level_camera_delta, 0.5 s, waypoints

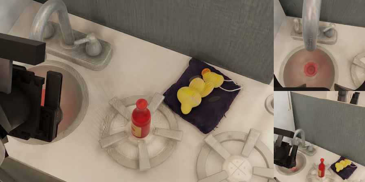R -154 609 250, 26 73 64, 95 -9 -28, 60. Camera 655, 0 90 43, 100 0 0

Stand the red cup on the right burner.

R490549547510503507500
